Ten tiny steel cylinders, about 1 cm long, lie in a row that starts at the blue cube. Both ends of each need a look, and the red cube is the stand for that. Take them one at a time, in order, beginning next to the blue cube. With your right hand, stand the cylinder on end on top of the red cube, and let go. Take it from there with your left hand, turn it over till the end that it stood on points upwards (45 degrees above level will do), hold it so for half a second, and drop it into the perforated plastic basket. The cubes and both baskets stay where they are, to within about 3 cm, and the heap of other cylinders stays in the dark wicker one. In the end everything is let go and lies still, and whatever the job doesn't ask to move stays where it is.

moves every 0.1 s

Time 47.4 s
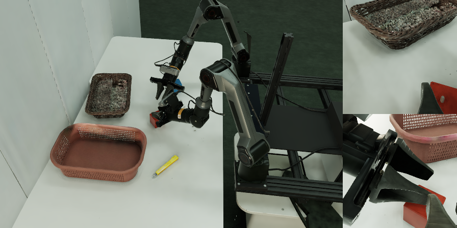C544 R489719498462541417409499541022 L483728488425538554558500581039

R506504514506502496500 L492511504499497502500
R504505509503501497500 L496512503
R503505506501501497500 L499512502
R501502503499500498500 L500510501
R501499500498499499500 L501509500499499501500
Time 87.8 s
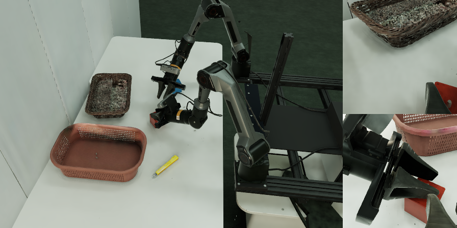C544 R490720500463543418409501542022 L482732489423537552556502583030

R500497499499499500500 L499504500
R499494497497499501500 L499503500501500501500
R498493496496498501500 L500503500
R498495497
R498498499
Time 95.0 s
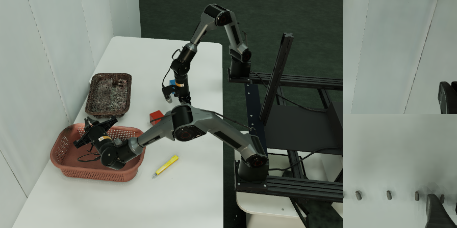C544 R517746515513599504469500595022 L424697443447509584420526446004

R501499498 L499499496498498503500
R501501499 L499499496
R500503499 L499499496
R500506499 L499498496
R501508499 L498497496
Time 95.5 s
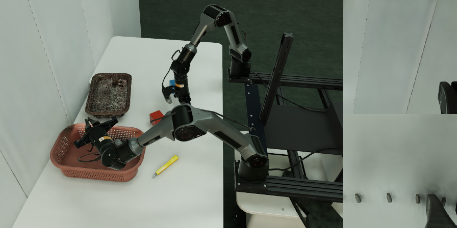C544 R517746515513599504469500595022 L425697443447510584419525446004

R501509500 L498497496
R501508500 L498496496
R501504499 L498496496
R501501499 L498496496
R501499499 L498497496
L498497496
L497497496
L497498496
L498498496
L498498496
L497498496
L497498496
L497498496
L497498496
L497498496
L498498496
L498499497
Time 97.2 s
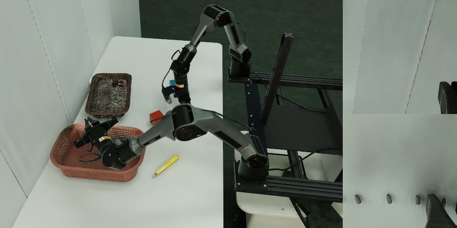C544 R517747515513599504469500595022 L424697443446509584420524446004

L499500498
hold
hold
hold
R500500500499500500495 L499501499500500500527
R500500500499500500495 L499500499500500500527
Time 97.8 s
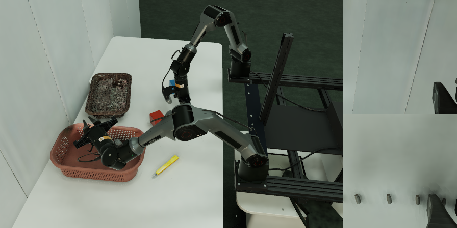C544 R517747515513599504468500595019 L424696442446509583420524445022

R500500500500500500495 L499500499500500500515
R501501500500501500495
R501501500500501500495
R501501500500501500495
R501502500500501500495 L500500500513499480500
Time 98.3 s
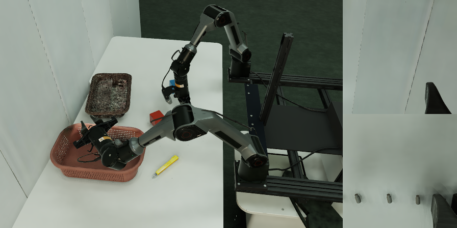C544 R516747515513599504468500595011 L424696442446509583420526445030

R501502501500501500495 L500500500526497461500
R501502501500501499495 L500500500536496446500
R501502501500501499495 L500500501539496440500
R501502501 L499501501540495439500
R501503501 L499501500541495438500
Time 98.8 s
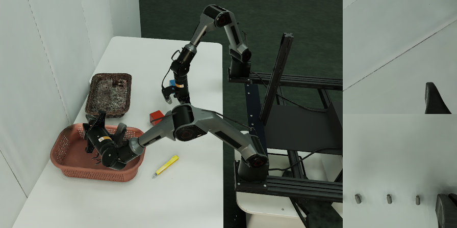C544 R516747515513599504468500595003 L424696442445508583470591471030

R501500501 L500502500540496438500
R501496501500501499508 L500502501541496438500
R499488499497498506500 L500502501541496438500
R496479497495495513500 L500503501541496438500
R494475496493491518500 L504499503535494454500
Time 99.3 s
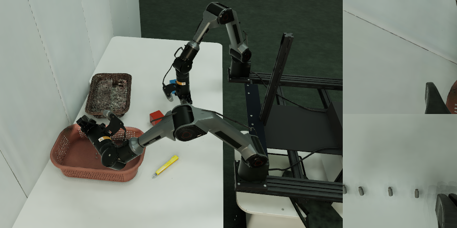C544 R516743515505600502464500593003 L424696442444508582549583525030

R491476494492489521500 L507494504528491470500
R489479493491488521500 L516492510522489481500
R488480492491488521500 L522489515520489484500
R487481491491488520500 L530490522518490484500
R487482490491489519500 L535492524516491485500
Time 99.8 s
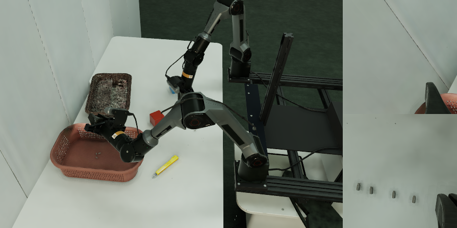C544 R511735512478597488449499586003 L432693445432502573563554556030

R489485491492492515500 L530495520512493488500
R489487490492493513500 L531498520510495489500
R489487490492493512500 L533500521508496489500
R488487491492493513500 L537502524508496488500
R490489494494495510500 L529501520506498492500
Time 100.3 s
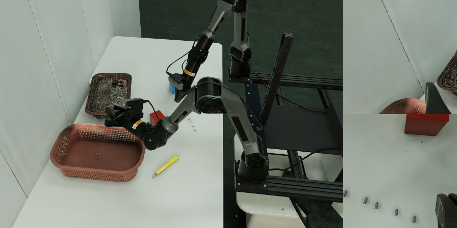C544 R507731507464590476438497579003 L446692454427505568565536567030

R489489493493495510500 L529503519505498492500
R487489493492495510500 L532505520505499492500
R485488491491494512500 L538507523505499490500
R488490493493495509500 L530505519504499493500
R487491493493495509500 L530507519503500493500
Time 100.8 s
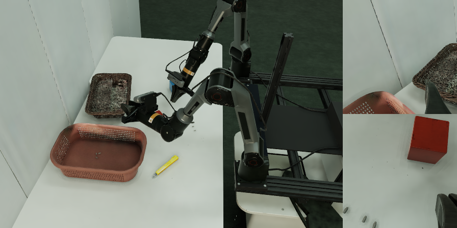C544 R502728503455582464432495573003 L459693461425509566566524571030

R486492492492494509500 L532509520503500492500
R485493490491494510500 L537511523503500491500
R489495492492496507500 L529509519502501493500
R489496492492495507500 L529512518502501492500
R486497491491494507500 L531514519501501491500
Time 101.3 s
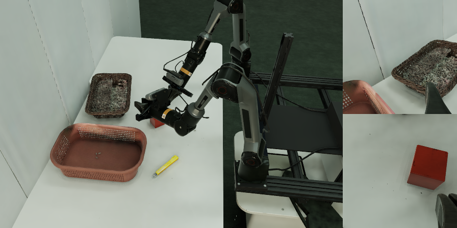C544 R497725499449572452427494568003 L471697468426515566567515572030

R484497488489493508500 L536518522501501490500
R488496491491495506500 L527514516501501493500
R485494489489495507500 L526516515500501493500
R482494487487493508500 L528520517499501492500
R482494487487493508500 L528521518499501492500
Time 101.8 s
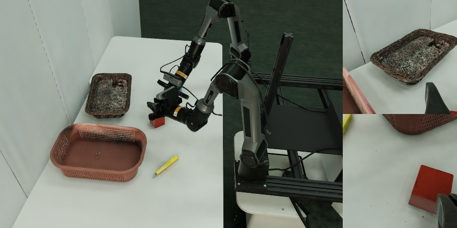C544 R491726494449560438420495560003 L482703475428523566569507572030

R482495486485491508500 L527527517498501491500
R482497485483490509500 L526534516496500490500
R486497489486492507500 L521529512496500491500
R490498490487493506500 L517531510496499492500
R490498491487492506500 L515533509495498492500
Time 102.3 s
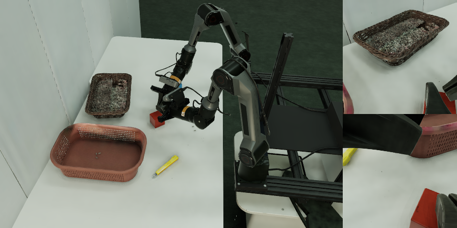C544 R486727488454543422414498550003 L490713480430533564568502573030

R492498494489494504500 L512526507496499494500
R493498496490495504500 L509523506496498495500
R494499497490495503500 L506522506497498496500
R495498498491496503500 L505518506498499497500
R496498499492497502500 L504516505498499497500
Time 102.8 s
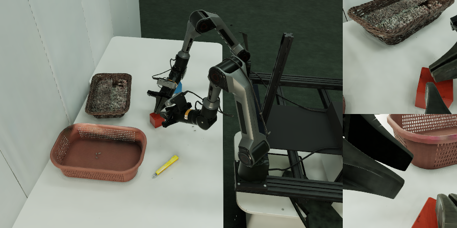C544 R485729486459531414410501543003 L493722481430541559565501576030

R496498499492497502500 L503514506498499498500
R496497500494498502500 L502511506
R497497501495499502500 L502509505
R497497502496500501500 L503508504499501499500
R497499503497500501500 L503505505
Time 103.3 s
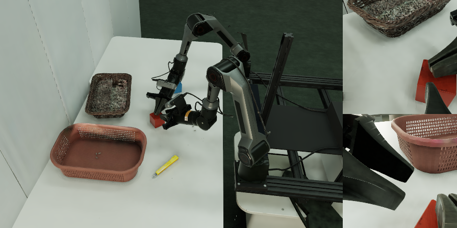C544 R485729485462526411408502540003 L493726481430544557564501577030

R497502504 L502503505
R498503505 L502502505
R498502504 L503503505
R498501504 L503503505
R497501504 L503503504
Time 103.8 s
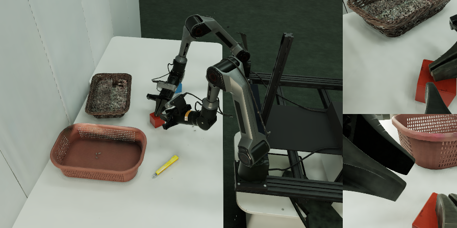C544 R485732486462526411408502540003 L493726481430544557563501577030

R497499504 L503502505
R497498504 L502502504
R497498504 L503502504
R497498504 L503502504
R497498504 L502502505
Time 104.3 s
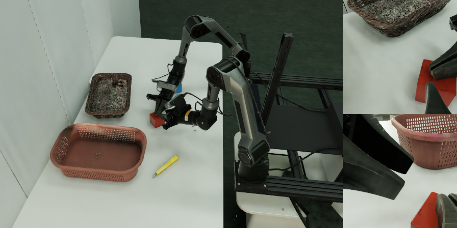C544 R485732486462525411408502540003 L493726481430544557563501577030

R497498503 L503502505
R499498501 L503502504
L503502504
L503502504
L503502504
L503502504
L502502504
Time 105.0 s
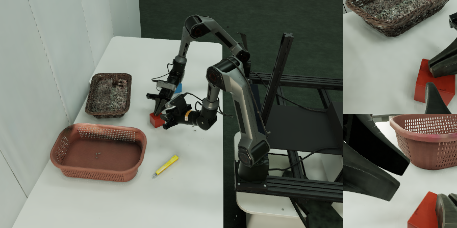C544 R484732487461525411409502540003 L493726481430544557564501577030

L501501503
L501500502
L501500502
L501500502
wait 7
R500498500500500500519
R500495500500500500519
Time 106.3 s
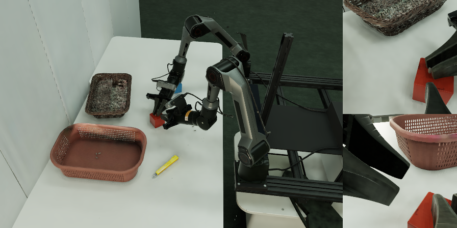C544 R484732487461524411409502540016 L493727482431544557564501577030

R500490501500500500511
R500485501501500499500
R506480513506500497500 L491500506501498502500
R511479524510501494500 L483502511503496503500
R513482530512501493500 L479502512503494503500
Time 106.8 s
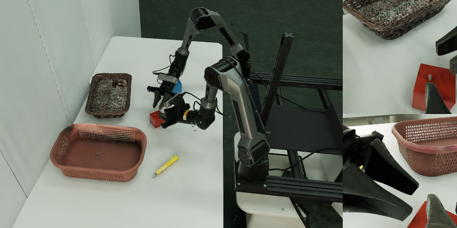C544 R486723490462529412408500540022 L490727485429542557563501578030

R512491530512502493500 L478504511503493503500
R510498527512503494500 L480506509502494503500
R509502524511503494500 L482507508501495503500
R507502521510503495500 L486506506500496502500
R504503514507502496500 L490506503501496502500
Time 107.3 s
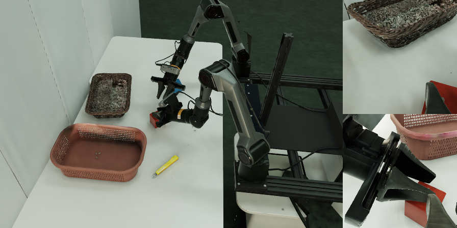C544 R490720499463542417409500541022 L483730489424538553558501581030

R502503508504502497500 L493507501501497501500
R500504505502502498500 L495507500
R499501502500501499500 L496505499
R498499500499500499500 L497503498
R497496498497500500500 L498502498501498501500
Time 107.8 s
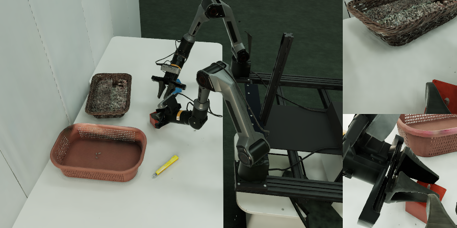C544 R490720500463543417409500541022 L482733490424537553557502582030

R496495497496500500500 L497501498
R496497498497500500500 L497500498
R496499499 L498499498
R497500501 L498499498
R497501501 L499500498
R497501501 L498500498
R497501501 L498500498
R497501501 L498499498
R497501501 L499499498
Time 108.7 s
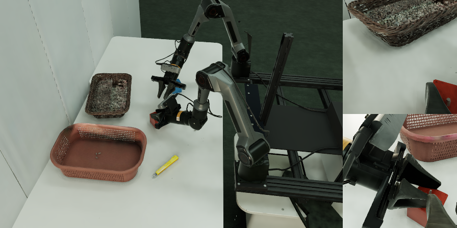C544 R490718499464540416408501540022 L482733490423536553557502582030

R497500501 L499500497
R497500501 L499500497
R498500501 L499499497
L499500497
L499500497
L499500497
L499500497
L499500497500499500495
L499500498500499500495
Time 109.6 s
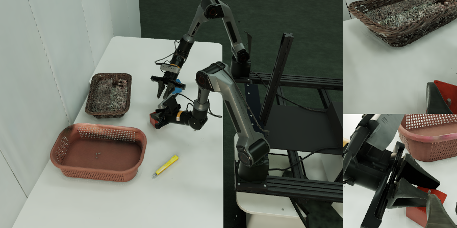C544 R490719499464540416408501540022 L482733490423536552557502582027

L499500498500499500495
L499500498500499499495
L499500498500499499495
L500501498500500500495
L500501499500500500495
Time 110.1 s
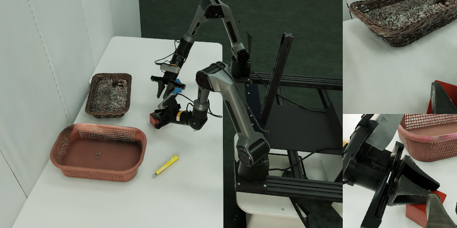C544 R490719499464540416408501540022 L482733490422536552557502582018

L499500498500499499495
L500500498500500499495
L500501499500500499495
L500501499500500499495
L500501498500500499495
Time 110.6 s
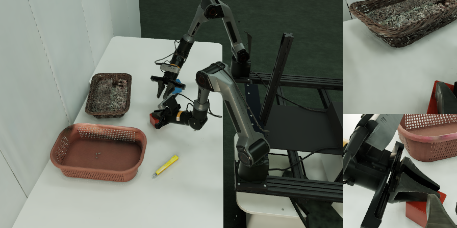C544 R490719499464540416408501540022 L482733490422536552556502582008

L500501498500500499495
L500501498500500499495
L500501498
L500501498
hold
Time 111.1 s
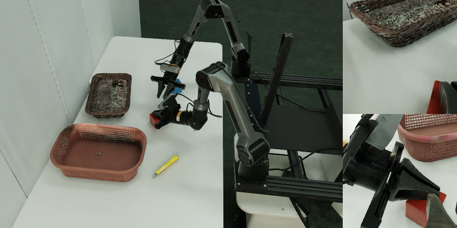C544 R490719499464540416408501540022 L482733490422536552556502583003

L500501499500500500508
R503499505505505499500 L497486497497504505500
R505497509510511499500 L494471494493507511500
R506498510511511499500 L493470494493508512500
R511500508512510498500 L488469491493509513500
R514501508513510498500 L483470486492509514500
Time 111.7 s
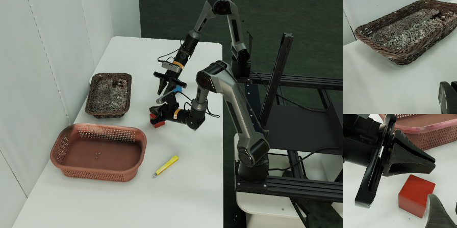C544 R491718503454550427415498552022 L478724487423530557562513577004

R515502508514510498500 L482471484492509513500
R517504508514509497500 L479473482492509513500
R518505508514509496500 L478476480492509513500
R520506507514508495500 L475477478492510513500
R516505506511506496500 L482483485494508510500
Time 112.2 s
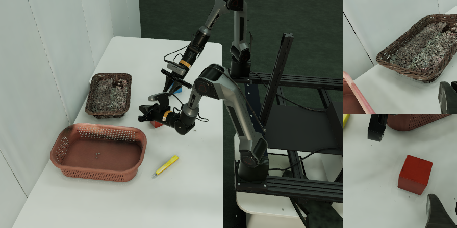C544 R496719505448564443423492563022 L469714478426522563567530568004

R517507505510505495500 L479482485494507510500
R520509504511505494500 L475481483494507510500
R523510504512505492500 L470479478493508512500
R519508504510504494500 L477483483494506509500
R518509505510504493500 L477485482495506509500
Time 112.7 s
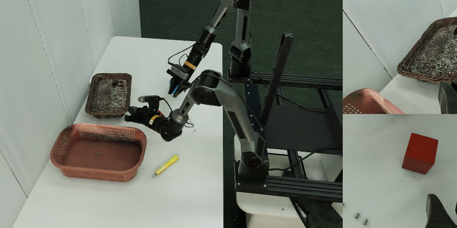C544 R502722507450575456427490568022 L459708470430518569569543559004

R519510504511504491500 L474485480495506509500
R521512503512504490500 L469483476495507510500
R515507502509503493500 L476490481496505507500
R513506501507504492500 L476494480495505506500
R513507500508505491500 L473494478495505507500
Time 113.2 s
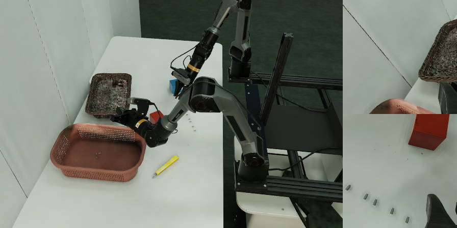C544 R508726507457585469431491572022 L448702462434513574567554551004

R516510500509505489500 L469492475494506508500
R514510501508503491500 L475494478496504506500
R514512502509502490500 L475494479496505507500
R513512501509503489500 L473493478496506508500
R514513501509504488500 L469491474495507509500
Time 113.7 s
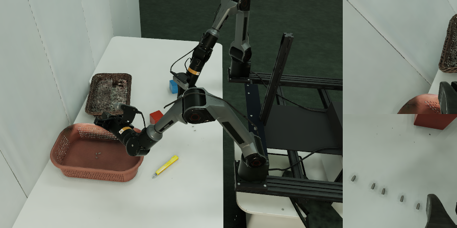C544 R512729507467592481436493576022 L436700452438511578564564542004

R512511501508502491500 L477492479497505507500
R513513501509504488500 L477492479497505507500
R514516501510506484500 L475493479496506508500
R515518501510509480500 L478494482497506507500
R515519502510509479500 L483495484498504505500
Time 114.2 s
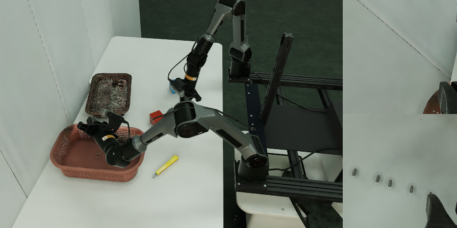C544 R516735507485599494443497582022 L426698443443509582560573533004

R514517502509508481500 L492497492486504522500
R511515503508507483500 L496498497474505541500
R509512504507506485500 L499498500464505556500
R507510505506506486500 L499498499460505561500
R506507505504505489500 L499498499460505562500
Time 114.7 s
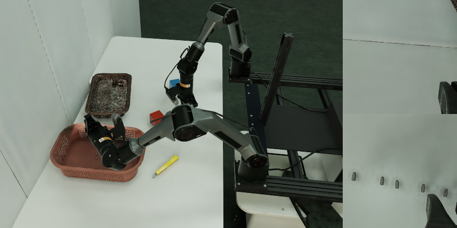C544 R518741506505600501453501588022 L424698442445509583508600494004

R506506505503504491500 L498498499460505562500
R505504505503502493500 L498497499460505562500
R505503504503500494500 L498497499460505562500
R500508507504499496500 L498497499460505562500
R497513509504498498500 L498496499461504560500
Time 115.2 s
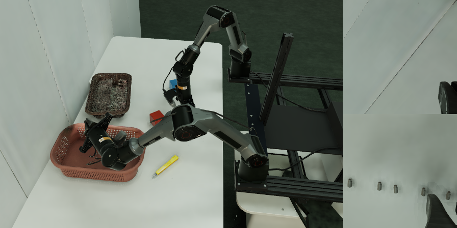C544 R518743507511599503458502591022 L424698442446510583433555450004

R497511509504498498500 L498496499472503543500
R499504505502497499500 L499496499485501524500
R499498501500497501500 L499495499494500510500
R500499501500497501500 L499496499498500504500
R500501501 L498495499
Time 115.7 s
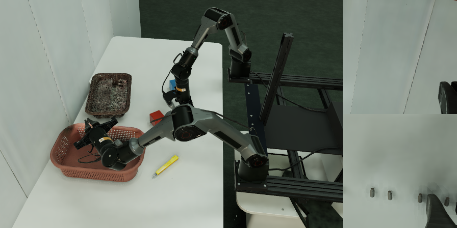C544 R518746507513599504458501591022 L424698442446510584420525445004

R501503502 L499495499
R501506502 L499495499
R501508502501497500500 L498495499
R502510503502497499500 L499495499
R502508503502497499500 L499495499
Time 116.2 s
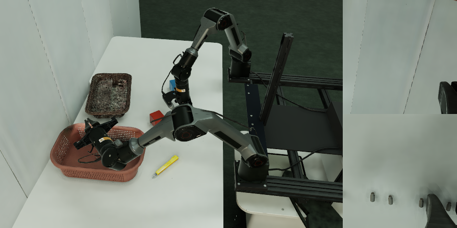C544 R517747507512599504458501591022 L424698442446510584420525445004

R502504503502497499500 L499495499
R502501503501497500500 L498495499
R502499503 L498495499
R503500503502497499500 L499495499
R503500503502497499500 L499495499
R502500503501497500500 L499496499
R501500503 L499496499
R501500503 L499495499
R502500503502497499500 L499495499
R503500503502497499500 L499496499
R502500503 L498495499
R502500503 L499495499
R502500503 L499496499
R502500503 L499496499
R502500503 L499495499
R502500503 L499496499
R501495503 L499496499
R501490503 L499496499
R503492504501492500500 L499495499
R504495505500486501500 L499496499
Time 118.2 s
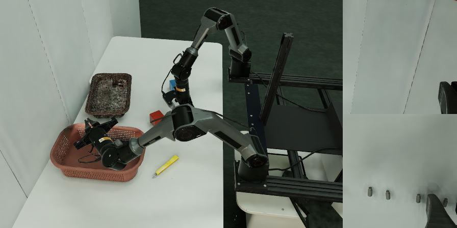C544 R517746508512599506453501588022 L424698442446510584420525445004

R503497504500488501500 L499496499
R502498502500492500500 L499496499
R501498499500497500500 L499496499
R500497497 L499496499
R500500497 L499496499
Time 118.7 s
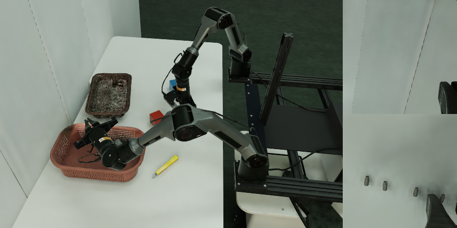C544 R518746509512599507447501584022 L424697442446510584420525445004

R500502497 L499497499
R500504497 L499498500
R500506497
R500508498
R500509498
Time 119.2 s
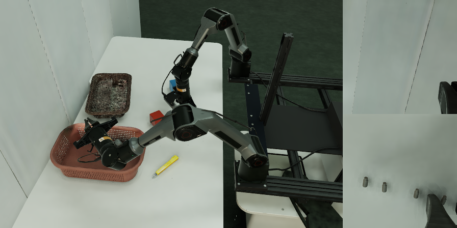C544 R518747509513599507446501584022 L424697442446510584420524445004

R499508497
R499503497
R500499497
R500500497
R500500498
R500500498
R500500498
R500500498
R500500497
R500500498
R500500498
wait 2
R500500499499500501495 L499500500500500500527
R500500500499500501495 L500500500500500500527
